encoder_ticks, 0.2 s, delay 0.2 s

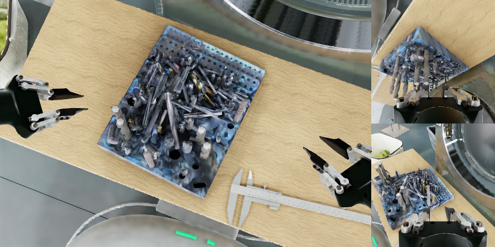R joints 47 7 -81 135 85 -42 -3, 382 -111 510, 41 58 -71, 81 -59 -1, 29. L joints 153 -24 -107 -130 125 -24 -33, 330 266 461, 45 -54 -71, 77 64 0, 22. Camera 202 34 1221, 20 7 -98, 34 -94 0
2588,2122,1124,3585,3013,1575,2009,29,3791,1777,832,567,3465,1773,1671,22

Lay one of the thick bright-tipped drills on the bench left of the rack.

2588,2122,1124,3585,3013,1575,2009,29,3773,1815,874,595,3497,1804,1643,21
